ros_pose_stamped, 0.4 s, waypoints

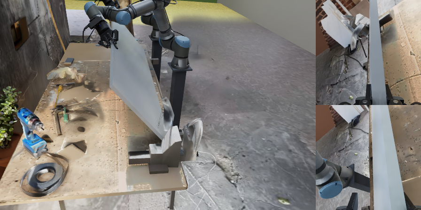R 478 76 333, -40 69 -60, 79 -7 -61, 59. L 565 832 322, -35 76 -54, 78 -7 -62, 18. Camera 681 2200 804, -23 -82 -53, -97 24 6
right_pose: {position: {x: 0.4779, y: 0.0756, z: 0.3329}, orientation: {x: -0.732, y: -0.515, z: -0.039, w: 0.445}}
right_gripper: {position: 0.0594}
left_pose: {position: {x: 0.5647, y: 0.8320, z: 0.3216}, orientation: {x: -0.729, y: -0.489, z: -0.074, w: 0.473}}
left_gripper: {position: 0.0180}

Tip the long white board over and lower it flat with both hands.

right_pose: {position: {x: 0.4823, y: 0.0756, z: 0.3311}, orientation: {x: -0.730, y: -0.513, z: -0.037, w: 0.449}}
right_gripper: {position: 0.0586}
left_pose: {position: {x: 0.5673, y: 0.8334, z: 0.3217}, orientation: {x: -0.727, y: -0.489, z: -0.075, w: 0.476}}
left_gripper: {position: 0.0004}
